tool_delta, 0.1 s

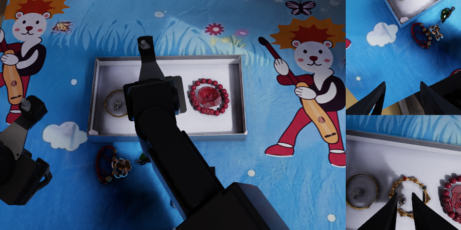R -68 645 347, -7 85 52, 99 -1 15, 22. L -252 562 173, 14 97 22, 84 0 -54, 52. Camera 681, -5 90 43, 100 5 0

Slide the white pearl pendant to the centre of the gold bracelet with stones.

R491498508500499500502 L500500500500500500500
